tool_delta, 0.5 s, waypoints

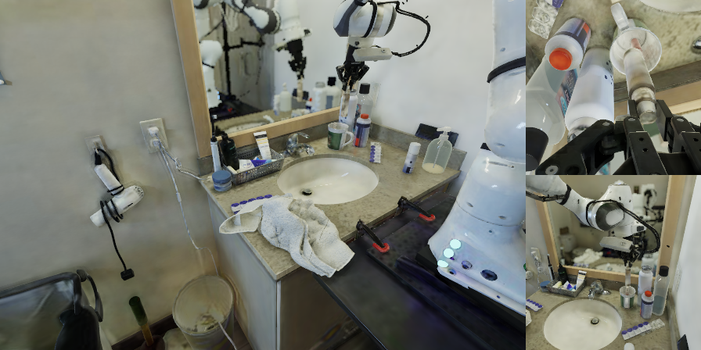R 344 248 1092, -5 96 26, -98 0 -22, 22. Camera 523, -1 52 85, 100 3 0

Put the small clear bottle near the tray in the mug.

R495496515500501500478
